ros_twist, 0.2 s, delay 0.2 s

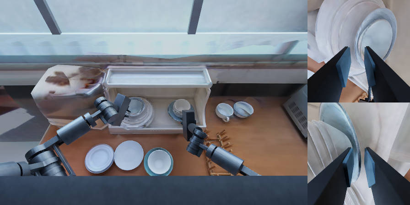R 531 -186 59, 66 4 -75, -75 -6 -66, 17. L 545 151 120, 42 -20 -89, 80 -38 46, 22. Base. Camera 73 1 827, 62 -1 -79, 0 -100 1

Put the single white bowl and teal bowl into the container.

right_twist: {linear: {x: -0.076, y: -0.007, z: 0.073}, angular: {x: -0.01, y: -0.01, z: 0.01}}
right_gripper: {position: 0.015}
left_twist: {linear: {x: -0.227, y: -0.072, z: 0.007}, angular: {x: -0.05, y: -0.05, z: -0.58}}
left_gripper: {position: 0.020}
cmd_vel: {linear: {x: 0.000, y: 0.000}, angular: {z: 0.00}}
